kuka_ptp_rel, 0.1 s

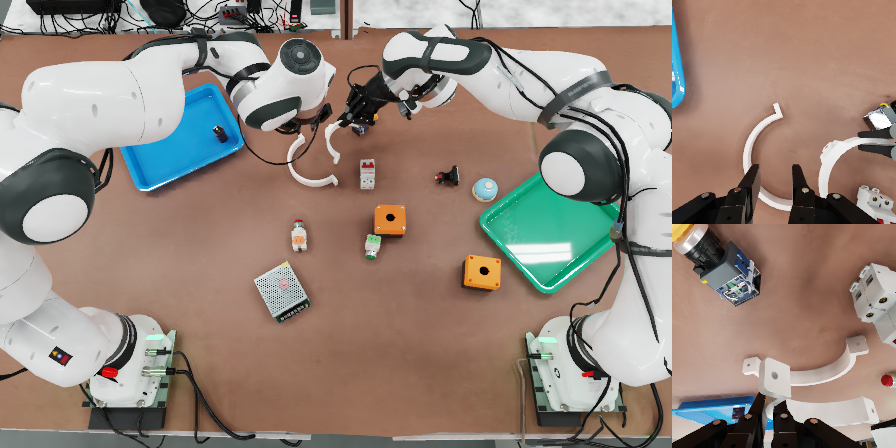R joints 25 46 11 -85 53 133 70, 572 10 115, -19 69 -70, -96 -27 -1, 10. L joints -31 22 -13 -108 25 135 -76, 512 108 178, 24 7 -97, 27 -96 0, 30. Camera -76 2 1064, 35 3 -94, 1 -100 -3

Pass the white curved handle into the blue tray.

R: PTP_REL {A1 0.13, A2 0.49, A3 -0.05, A4 0.63, A5 -0.06, A6 -0.03, A7 -0.02}
R: GRIP(0.1)
L: PTP_REL {A1 -0.23, A2 0.33, A3 0.02, A4 0.30, A5 0.08, A6 -0.03, A7 -0.22}
L: GRIP(29.9)
